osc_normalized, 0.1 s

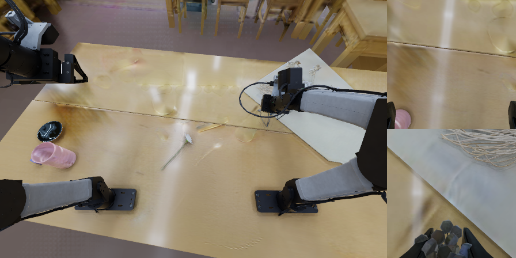R 373 -311 58, 52 -7 -85, -14 -99 0, 25. L 276 349 312, 45 -2 -89, -1 -100 2, 98. Camera -32 2 617, 46 1 -89, 1 -100 -1

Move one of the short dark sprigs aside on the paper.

[-0.017, 0.008, -0.017, 0.000, 0.000, 0.000, 1.00, 0.000, 0.000, 0.000, 0.000, 0.000, 0.000, -1.00]
